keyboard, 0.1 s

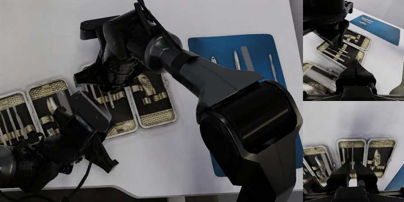R 104 822 329, -1 100 0, 95 1 31, 13. L 105 834 248, 61 61 50, 69 -11 -71, 0. Camera 851, 21 92 34, 97 -22 0

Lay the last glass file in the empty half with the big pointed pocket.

R> r2 z6
